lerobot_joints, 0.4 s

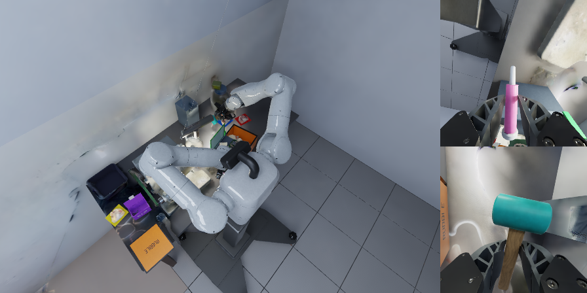R joints -130 44 89 -97 38 -11 13, 490 -355 167, 47 20 -86, 85 17 50, 22. L joints -24 -86 26 -128 34 -25 -45, 190 -103 155, 12 -25 -96, 93 36 2, 19. Camera -181 348 1260, 38 -41 -83, -72 -69 1
{"right_j1.pos": -130.0, "right_j2.pos": 44.3, "right_j3.pos": 88.6, "right_j4.pos": -97.1, "right_j5.pos": 38.4, "right_j6.pos": -11.4, "right_j7.pos": 13.2, "right_grip.pos": 28, "left_j1.pos": -23.8, "left_j2.pos": -85.6, "left_j3.pos": 25.8, "left_j4.pos": -128.1, "left_j5.pos": 33.6, "left_j6.pos": -24.8, "left_j7.pos": -45.1, "left_grip.pos": 24}

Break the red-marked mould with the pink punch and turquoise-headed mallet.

{"right_j1.pos": -158.4, "right_j2.pos": 61.0, "right_j3.pos": 105.2, "right_j4.pos": -75.7, "right_j5.pos": 62.5, "right_j6.pos": 10.3, "right_j7.pos": 37.5, "right_grip.pos": 12, "left_j1.pos": -16.7, "left_j2.pos": -103.0, "left_j3.pos": 36.8, "left_j4.pos": -114.5, "left_j5.pos": 28.0, "left_j6.pos": -37.7, "left_j7.pos": -50.5, "left_grip.pos": 9}
